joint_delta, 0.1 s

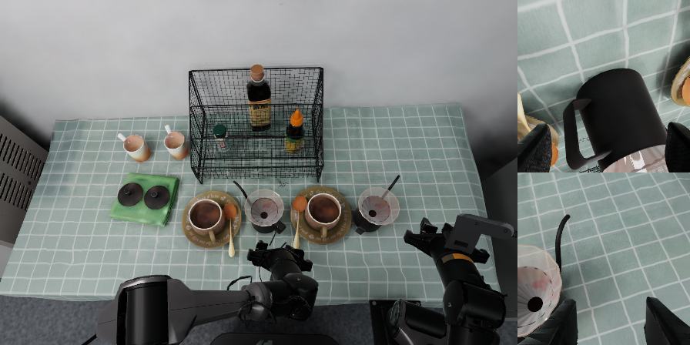R joints -21 27 -25 3 42 -2, 180 -347 203, 71 -22 -66, -30 -95 -1, 36. L joints -82 108 -68 37 66 91, 167 -5 100, 56 17 -81, 14 94 30, 60. Camera 0 -2 873, 43 3 -90, -2 -100 -5

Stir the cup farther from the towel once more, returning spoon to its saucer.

R500500500500500500499 L508421566499509489499
